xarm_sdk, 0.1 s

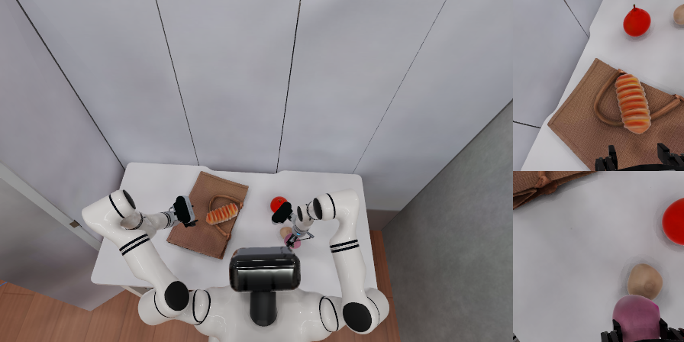R 320 -124 111, 5 5 -100, 80 -60 1, 47. L 383 293 182, 49 -29 -82, -84 -39 -37, 54. Camera -108 29 1351, 52 1 -85, 5 -100 2
right.set_servo_cartesian([320.0, -124.5, 111.3, 179.7, -3.9, 53.2])
right.set_gripper_position(730)
left.set_servo_cartesian([382.9, 293.0, 182.2, -155.7, -25.8, -76.4])
left.set_gripper_position(837)

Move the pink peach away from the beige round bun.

right.set_servo_cartesian([320.5, -150.3, 113.2, 179.6, -3.9, 48.7])
right.set_gripper_position(475)
left.set_servo_cartesian([383.1, 292.8, 182.4, -155.8, -25.8, -76.3])
left.set_gripper_position(850)
